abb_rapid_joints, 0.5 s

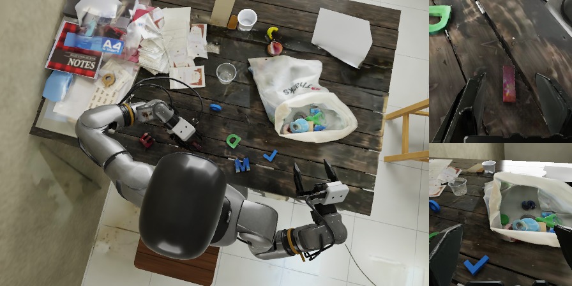R joints 18 -13 -69 -36 21 43 83, 168 -272 158, 89 39 -25, 39 -92 -7, 82. L joints -63 72 -94 -7 -38 -18 -53, 160 68 28, -34 -71 -62, -91 42 1, 43. Camera 60 -26 800, 15 4 -99, 26 -97 0
T_ROB_R: MoveAbsJ [17.9,-13.4,-69.4,-36.1,21.4,42.7,83.5], vmax, fine, tool0;
T_ROB_R: g_MoveTo 81.8;
T_ROB_L: MoveAbsJ [-62.7,71.7,-94.0,-7.5,-38.5,-17.6,-52.8], vmax, fine, tool0;
T_ROB_L: g_MoveTo 42.5;

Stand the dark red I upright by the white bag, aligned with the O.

T_ROB_L: MoveAbsJ [-61.1,69.7,-94.3,-4.6,-37.3,-19.2,-52.0], vmax, fine, tool0;
T_ROB_L: g_MoveTo 42.3;
